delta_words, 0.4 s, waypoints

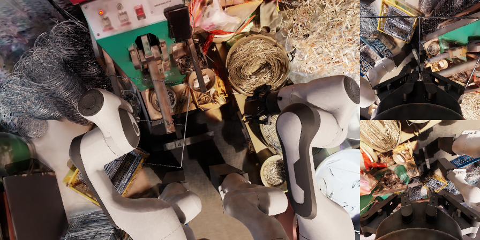R 254 782 127, -44 90 2, -4 0 -100, 50. L -171 825 89, 12 99 -1, 11 0 99, 5. Camera 1752, 0 99 10, 100 0 0

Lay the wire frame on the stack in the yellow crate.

R down 1 away 2 tipaway 0 open 1 L left 146 down 14 near 83 cw 7 tipright 1 close 4
